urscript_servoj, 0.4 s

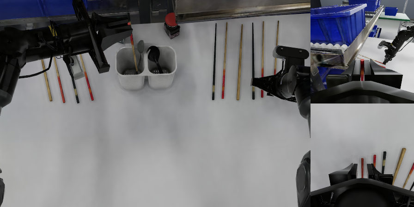R joints -6 126 -88 0 43 3, 471 -348 35, 26 -3 -96, 15 99 1, 20. L joints -11 121 -111 -74 59 -97, 498 34 313, 36 -89 -27, -93 -38 2, 5. Camera 108 -30 1019, 31 0 -95, 1 -100 0
servoj([-0.0994, 2.2035, -1.5284, 0.0021, 0.7469, 0.0467]) # right
rq_move(196) # right
servoj([-0.1957, 2.1093, -1.9380, -1.2924, 1.0380, -1.6873]) # left
rq_move(241) # left

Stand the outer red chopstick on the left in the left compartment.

rq_move(198) # right
servoj([-0.1936, 2.2104, -1.8831, -1.3436, 1.0191, -1.5877]) # left
rq_move(255) # left
